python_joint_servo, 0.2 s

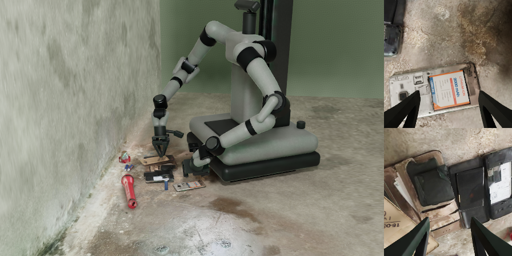R joints -24 41 -54 -93 -55 -24 -52, 377 -70 80, 2 27 -96, 42 87 25, 45. L joints 0 59 -36 -105 -12 -6 -54, 291 144 57, -10 -59 -80, -99 16 0, 64. Camera 839 1715 882, -30 -89 -34, -95 32 0
right.servo_j([-0.421, 0.715, -0.949, -1.627, -0.962, -0.413, -0.908])
right.gripper.move(0.045)
left.servo_j([0.002, 1.033, -0.626, -1.831, -0.203, -0.097, -0.934])
left.gripper.move(0.064)

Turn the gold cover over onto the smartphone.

right.servo_j([-0.455, 0.772, -0.994, -1.682, -1.103, -0.448, -0.867])
right.gripper.move(0.054)
